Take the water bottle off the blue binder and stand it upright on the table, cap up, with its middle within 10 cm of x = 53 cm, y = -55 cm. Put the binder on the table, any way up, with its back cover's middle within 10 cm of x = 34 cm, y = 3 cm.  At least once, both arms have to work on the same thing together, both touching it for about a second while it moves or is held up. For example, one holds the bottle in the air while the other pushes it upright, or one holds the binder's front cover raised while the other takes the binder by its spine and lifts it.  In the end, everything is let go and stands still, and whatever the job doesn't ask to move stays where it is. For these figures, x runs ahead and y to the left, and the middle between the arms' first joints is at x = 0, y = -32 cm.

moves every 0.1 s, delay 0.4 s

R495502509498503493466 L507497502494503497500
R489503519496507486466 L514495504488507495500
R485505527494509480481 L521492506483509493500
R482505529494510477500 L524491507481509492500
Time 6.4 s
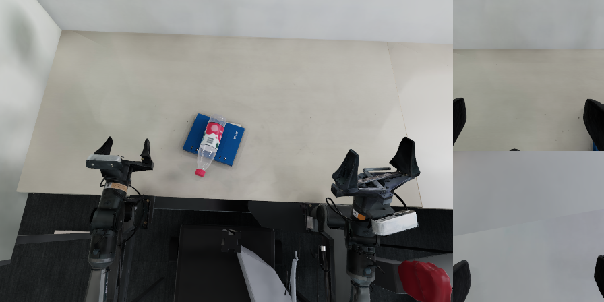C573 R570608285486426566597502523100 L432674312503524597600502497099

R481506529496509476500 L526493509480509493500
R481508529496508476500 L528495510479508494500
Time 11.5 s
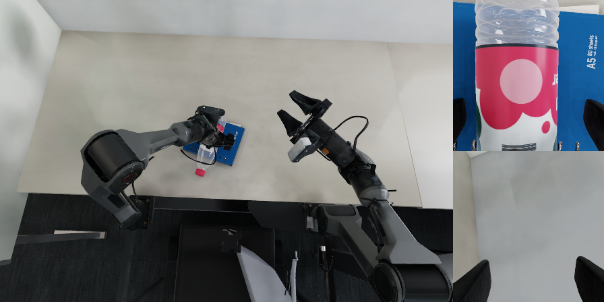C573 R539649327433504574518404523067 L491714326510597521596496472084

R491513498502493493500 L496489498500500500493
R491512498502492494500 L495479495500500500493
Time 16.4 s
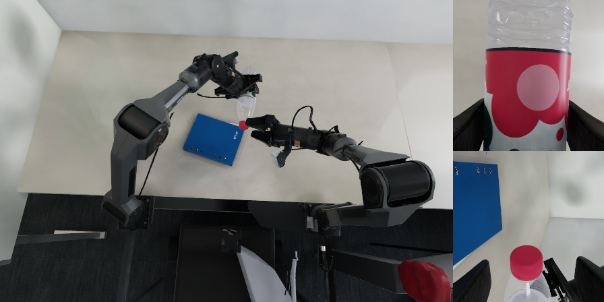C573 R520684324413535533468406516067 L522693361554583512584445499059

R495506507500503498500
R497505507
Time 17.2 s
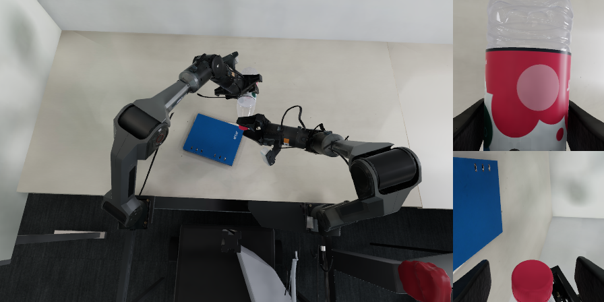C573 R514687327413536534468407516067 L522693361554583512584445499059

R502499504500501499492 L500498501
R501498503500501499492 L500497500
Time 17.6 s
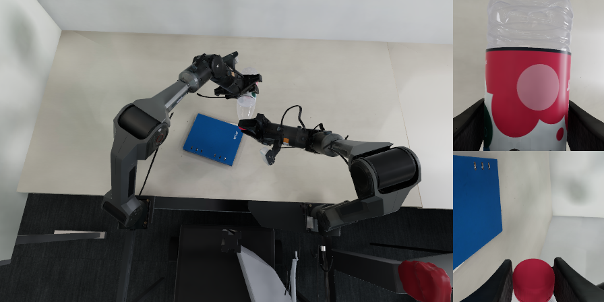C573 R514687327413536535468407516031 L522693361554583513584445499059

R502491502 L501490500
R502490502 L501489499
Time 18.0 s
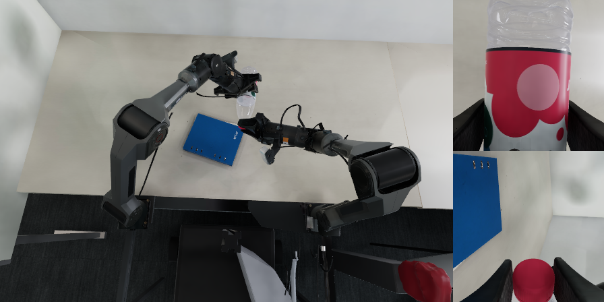C573 R514687327414536535468407516031 L522693361554583513584445499059

R502491501 L500489499
R502491501 L500490499
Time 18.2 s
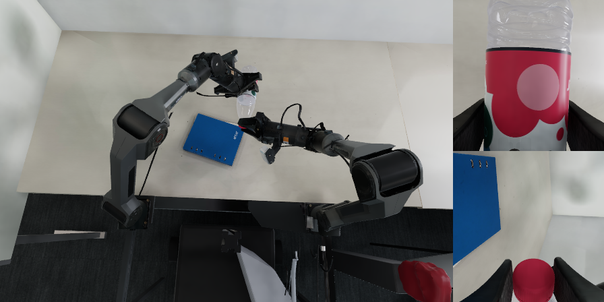C573 R514685328414536535467407516031 L522691361555583513584445499059

R502493501 L500492499
R502496501 L501494499
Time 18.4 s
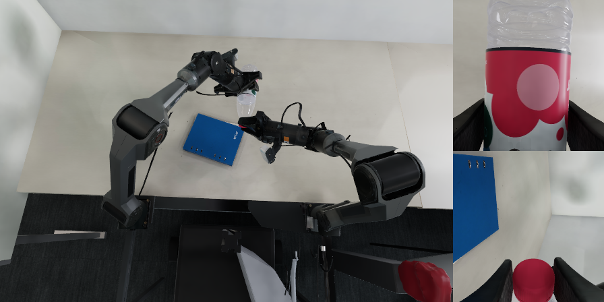C573 R514684328414536535467407516031 L522690361555583513584445499059

R502497501 L501496499
R502498501 L501497499
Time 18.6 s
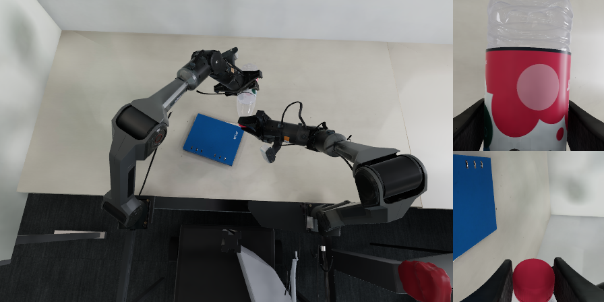C573 R514683328414536535467407516031 L522689361555583513584445499059

R502498501 L501497499
R502498501 L501497499
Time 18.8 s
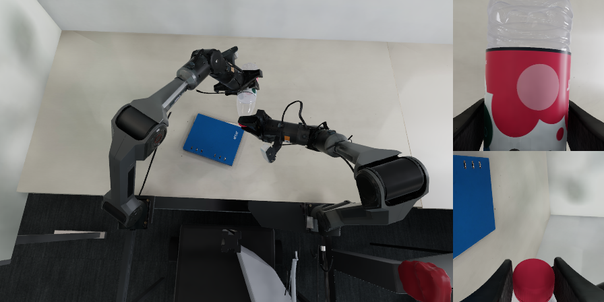C573 R514682328414536535467407516031 L522688361555583513584445499059

R502499501 L501497499
R502500501
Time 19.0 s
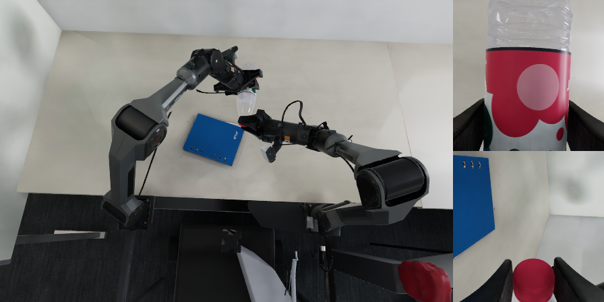C573 R514682328414536535467407516031 L522688361554583513584445499059

R502501501
hold
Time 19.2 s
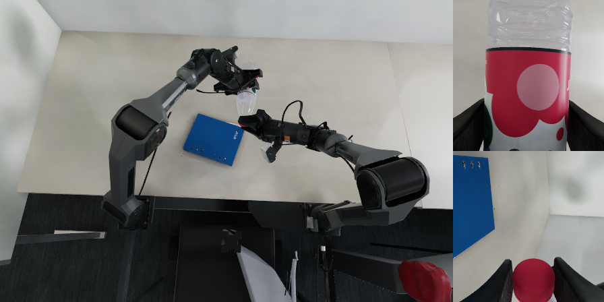C573 R514682328414536535467407516031 L522688361554583513584445499059

hold
hold
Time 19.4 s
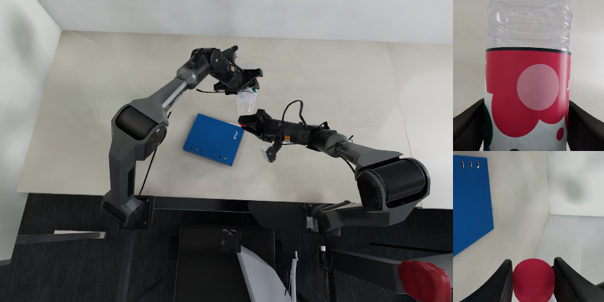C573 R514681328414536535467407516031 L522687361554583513584445499059

L500500499500501500540
L500500499500501500540
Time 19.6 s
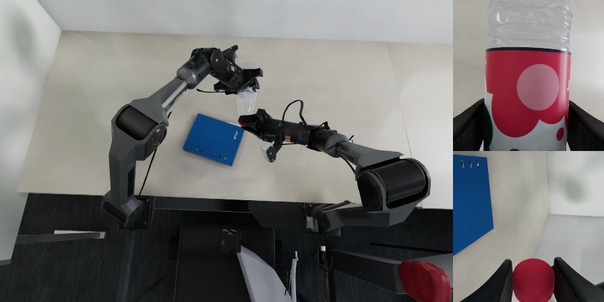C573 R514681328414536535467407516031 L522687362554583513584445499059

L500500500501501500526
R497498498 L500501501501500500506
R497498498
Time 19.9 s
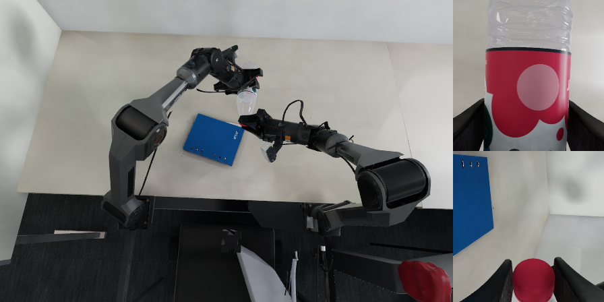C573 R514681328414537536467407516031 L522687361554583513584445499066

R497498498
R497498498 L500501501
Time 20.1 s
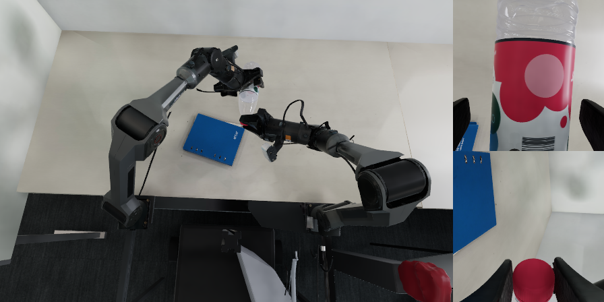C573 R515682329415538537466407517031 L522687361554583512584445500095

R498498498 L492489499
R498498498 L484476497
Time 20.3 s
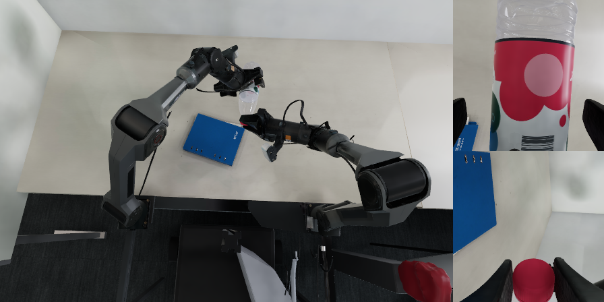C573 R515682329415538537466407517031 L522687361554583512584445500098

R498498499 L479470496
R505494501498502503490 L473469494
R513489504495504504490 L471470493
R516487505495506505490 L472472492
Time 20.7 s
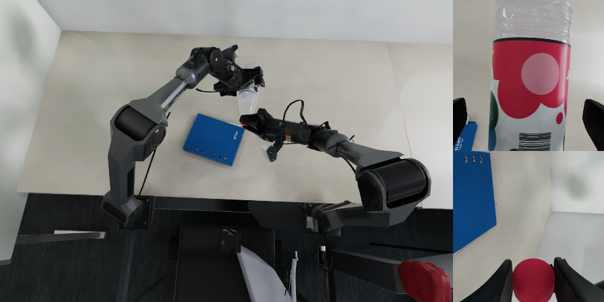C573 R515682329415537537466407517031 L522683360555582513583445499098

R525482506492509507490 L481492489498500505500
R532479506490511508490 L490512487497500508500
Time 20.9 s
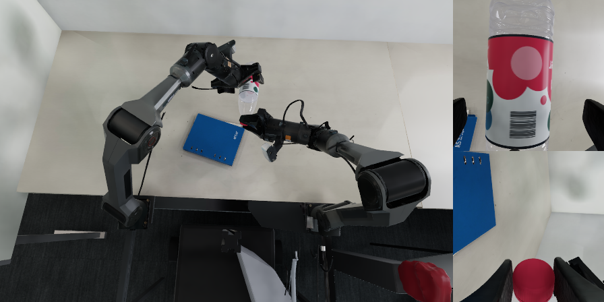C573 R515682328414537536467407517031 L519678360556582514583444498098

R528483504491509507490 L495521489496500508500
R529484504489510507490 L498527486496500510500
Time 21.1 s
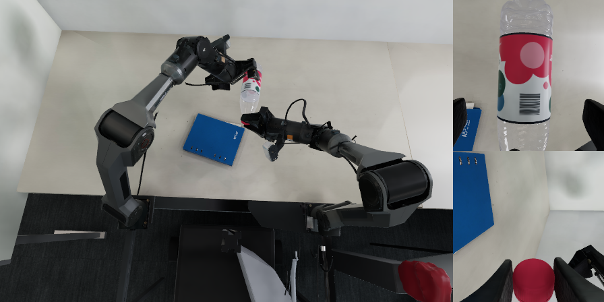C573 R517680329414536538471407521031 L514671359556582514583444498098

R532483505487512508490 L499529485497500511500
R535482507485515510490 L498533484497500513500
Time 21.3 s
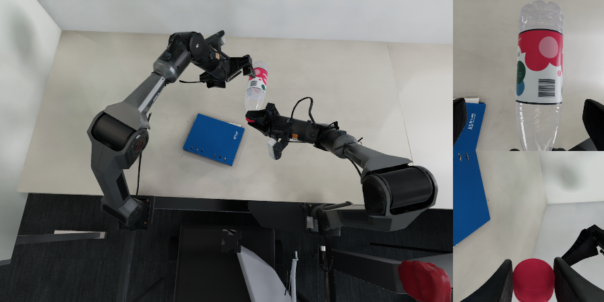C573 R520677330415534540475407525031 L512670358554583514584445497098

R535483508484516510490 L498533484498500513500
R534485510484516510490 L497533485499500513500
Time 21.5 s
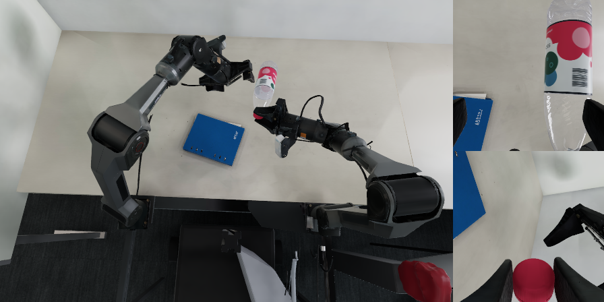C573 R525674331416532544481407532031 L512673356551585513586449498098

R533486512484516510490 L497533485500500513500
R532486516485516510490 L496532485501501513500
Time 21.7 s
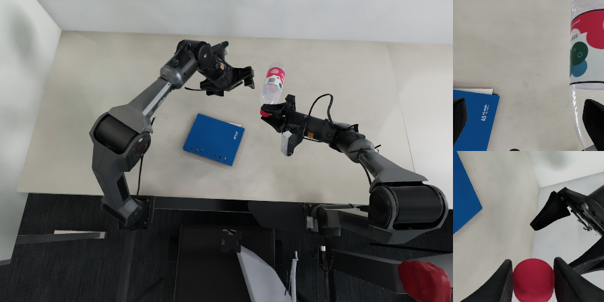C573 R532670333418531549491410542031 L512678352544589511590456497098

R531485518486516511490 L496531485501501513500
R530486521487517511490 L495530485502502512500
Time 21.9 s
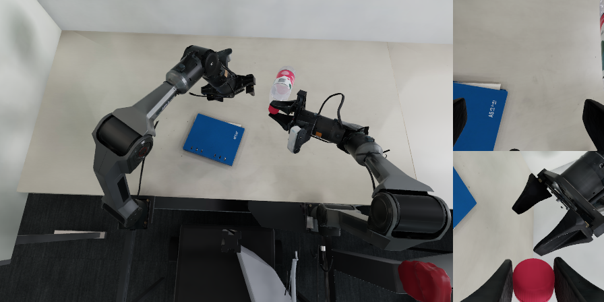C573 R538668334421531553500414551031 L512682349538592511592462496098

R529486523487517511490 L495529486502502512500
R528486527487517511490 L494528486503502512500
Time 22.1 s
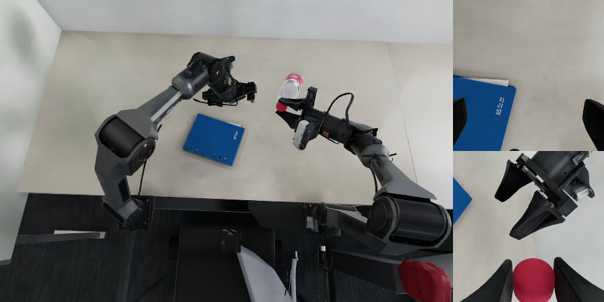C573 R543666336424531557511419558031 L511686347532594511595469495098

R530488531487518511490 L494527486503503512500
R530491535487519512490 L494526486504503512500
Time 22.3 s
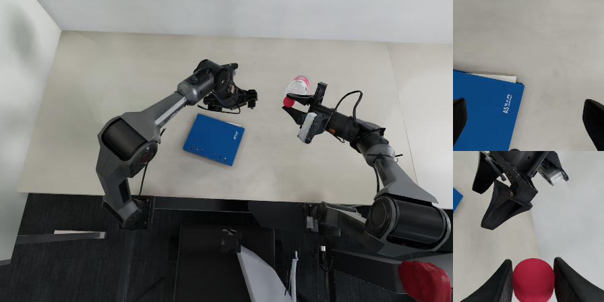C573 R548664339427531562522425563031 L511690344526596512596475492098

R530494538487519512490 L494525486504504512500
R528494542488519513490 L494525486504504511500
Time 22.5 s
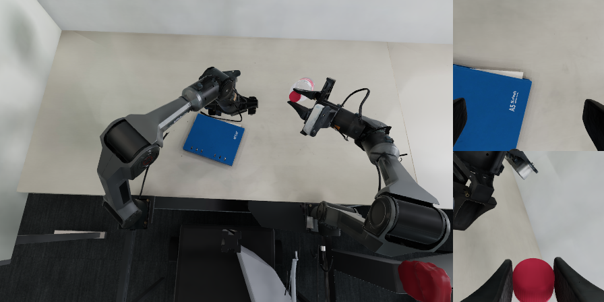C573 R550661341430530564529430565031 L511693342522597513597479491098

R527493544488520514490 L494524487504504511500
R521496532492515510490 L494519492503503508500
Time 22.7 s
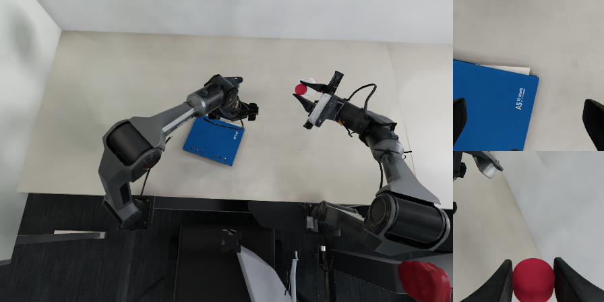C573 R554659346433530568540437566031 L510696339517597515598485488098

R518497533493514510490 L494517492503503507500
R516498537492514511490 L494518491504504508500
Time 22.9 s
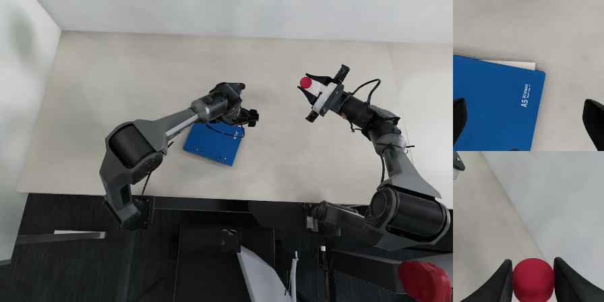C573 R558658351437530572550445567031 L510699336512598518598491485098

R513498532494512509490 L495516492503503506500
R512500534493513511490 L496515492503504506500
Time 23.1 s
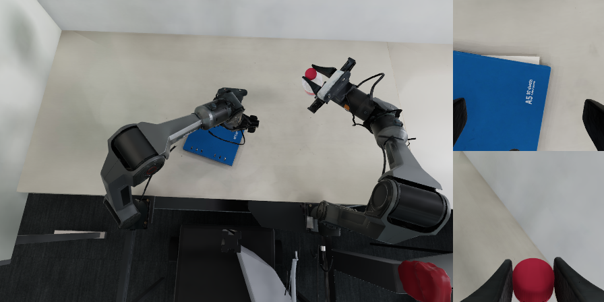C573 R562657357442530576560453565031 L509702334508598520598496481098

R511501539493514512490 L495516491504504507500
R510501534494512510490 L495514492503503506500
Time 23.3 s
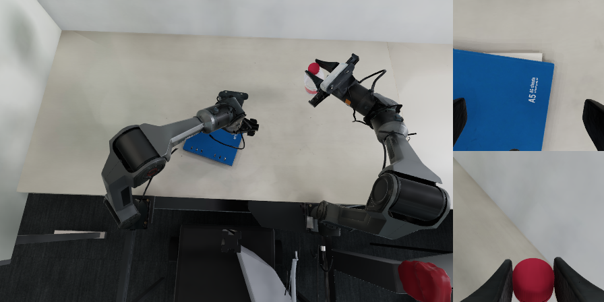C573 R564657364445530578568461562031 L508704332505597522598500478098

R508504535493512510490 L496514492504504506500
R504505535493512510490 L496514492504504506500
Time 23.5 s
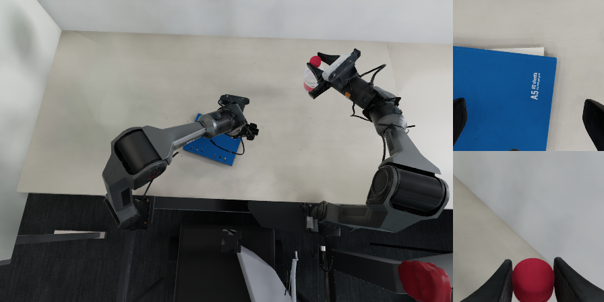C573 R566657367448530580572465560031 L508705331503597524597503476098

R504506534493512510490 L496514492503504506500
R505504523496509507490 L496511495502502505500
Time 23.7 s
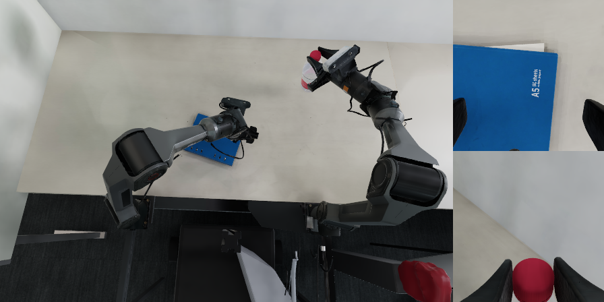C573 R567657374451529582579474556031 L508707329501596527596507473098

R504505519497508505490 L495509498501501503500
R504505518497507505490 L495508500
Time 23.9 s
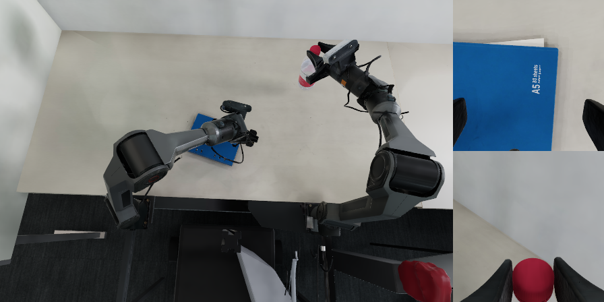C573 R567658379454530583583481553031 L508708328500596529595509471098

R503505518497507505490 L495507500
R502504516497506504490 L496506500
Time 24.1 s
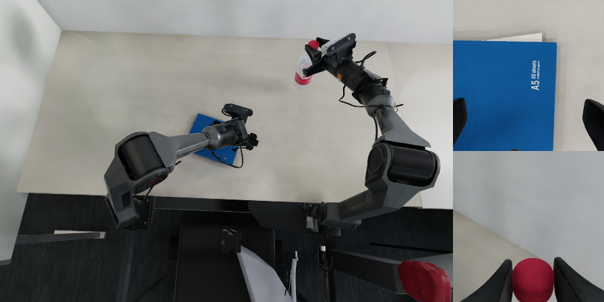C573 R566659383455530584585486550031 L508709327499595530594511469098

R503503513497506503490 L496506500
R503502512498506502490 L496506500
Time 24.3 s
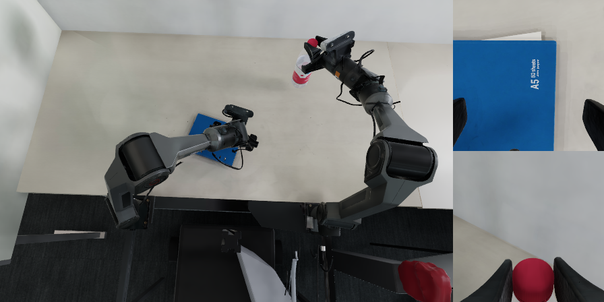C573 R567660386457530585587490547031 L508709327499595531594512468098

R503502511498505502490 L497505500
R504503511498505502490 L498503500
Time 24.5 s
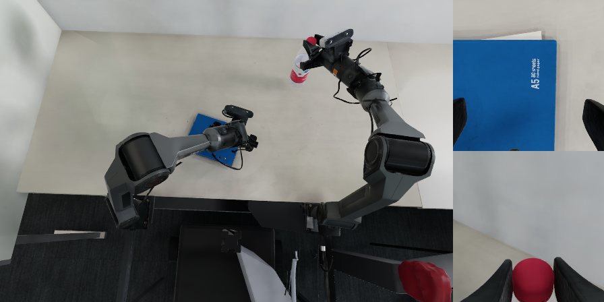C573 R566661388458530586588493546031 L508709327499595531594512468098

R504503511498505502490
R505502509499504502490
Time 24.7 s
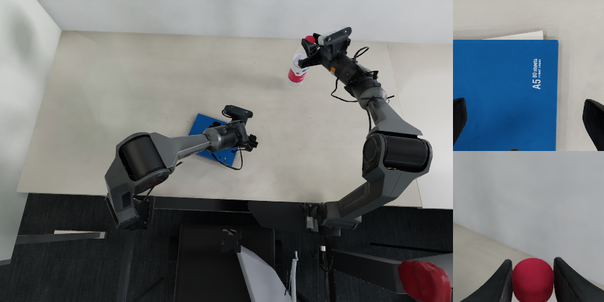C573 R565662390459531586589495545031 L507710327498595531594512468098

R505500506499504501490
R505499504500503500490
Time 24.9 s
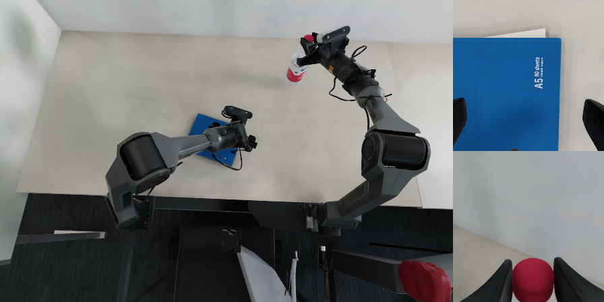C573 R565662391459531586590497544031 L507711327497595531594513468098

R505498503
R505498503
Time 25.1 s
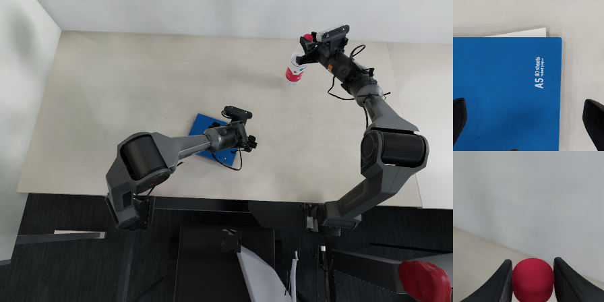C573 R565663392460531586591499542031 L507711327497595531594513468098

R505498503
R504499502
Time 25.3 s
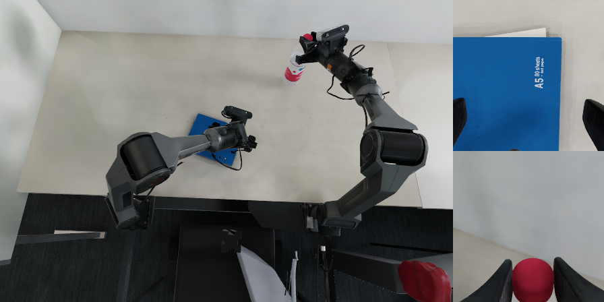C573 R565663393460531586591500542031 L507711327497595531594513468098

R503500501
hold
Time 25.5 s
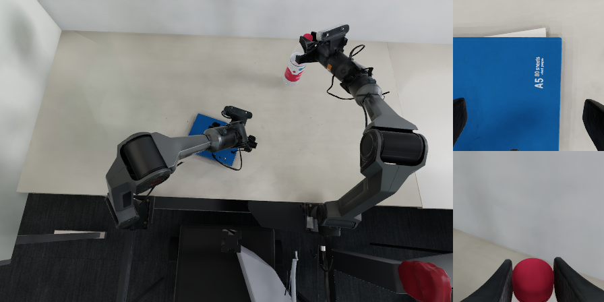C573 R565663393460531586591500542031 L507711327497595531594513468098

hold
hold
